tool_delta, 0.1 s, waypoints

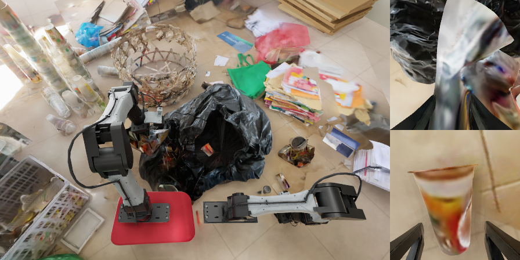R 432 1058 141, -10 97 22, 97 4 24, 66. L -215 749 438, 17 99 1, 10 -1 -100, 36. Camera 1089, 0 86 51, 100 0 0

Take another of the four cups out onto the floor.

R504498462500500500501 L500500500500500500493
